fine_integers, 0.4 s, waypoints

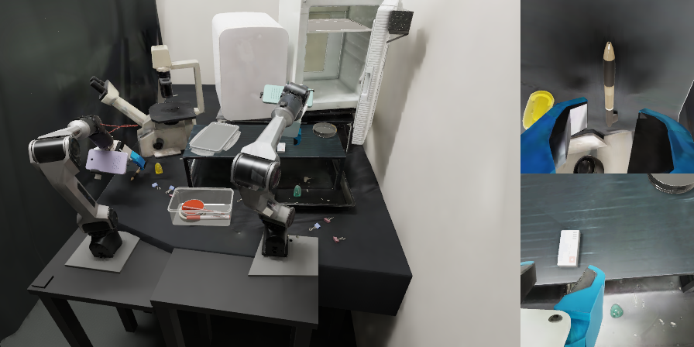R 268 -302 227, 65 -4 -76, -7 -100 -1, 53. L 361 289 43, 49 -7 -87, 14 99 0, 42. Camera -714 -240 786, 81 2 -58, 3 -100 1
26766,-30211,22693,29295,-1040,10861,5318,36053,28875,4284,1841,26223,-466,4250

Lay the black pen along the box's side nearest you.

26764,-30228,22693,29296,-1038,10862,5363,37055,28601,996,1751,26161,-507,4194
